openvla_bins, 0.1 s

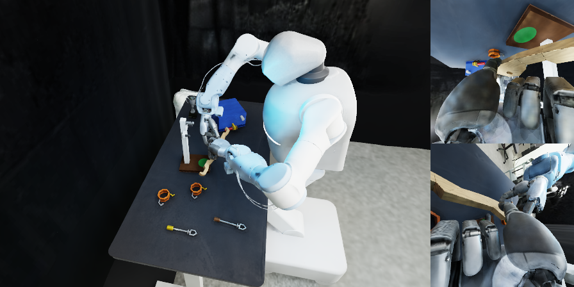R 7 -5 1277, 64 75 -15, 46 -53 -72, 34, tips -54 -72 198, -51 -113 199, -27 -76 98, -7 -80 92, 11 -87 83. L -2 32 1238, -30 30 91, -82 -57 -8, 49, tips -52 68 199, -53 129 200, -22 76 100, -3 78 94, 16 85 83. Camera 973, 0 -74 -67

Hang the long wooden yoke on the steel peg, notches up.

129 129 128 128 128 128 92 128 128 128 128 128 128 128 128 128 128 128 128 128 128 128 128 128 128 128 128 128 5 128 128 128 128 128 128 128 128 128 128 128 128 128 128 128
